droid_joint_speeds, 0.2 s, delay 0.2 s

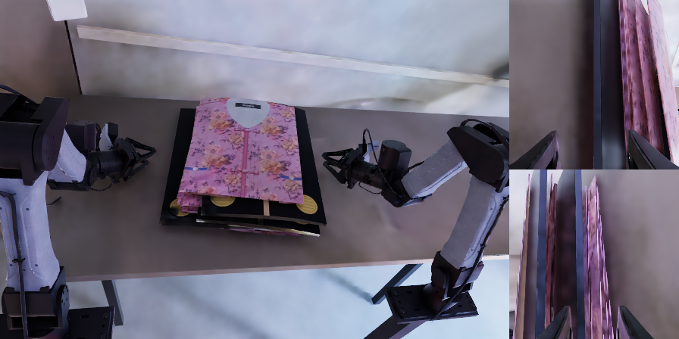R joints 11 109 31 57 -29 69, 396 -239 63, 70 63 -33, -12 -35 -93, 30. L joints -4 113 40 41 47 -52, 405 252 53, 53 -77 -36, 1 -42 91, 45. Camera -256 190 755, 65 -22 -73, -14 -97 17

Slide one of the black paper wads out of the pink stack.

[-0.01, 0.04, 0.01, 0.04, -0.02, 0.01, 0.70, 0.00, 0.02, 0.01, 0.02, 0.01, -0.02, 0.55]
